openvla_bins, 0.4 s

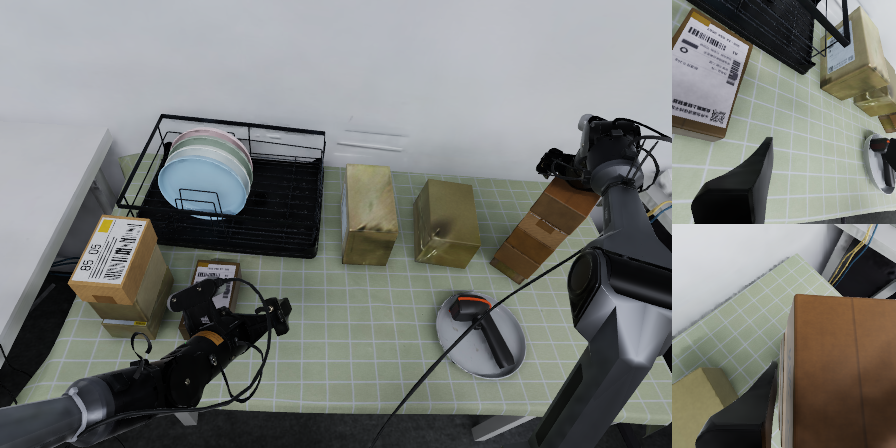R 466 -73 780, 31 20 93, 75 55 -37, 99. L -126 148 645, 30 -13 95, 87 -37 -32, 99. Camera 765, 11 -61 -79

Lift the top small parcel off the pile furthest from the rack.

128 128 128 127 128 129 114 158 111 115 103 156 102 255
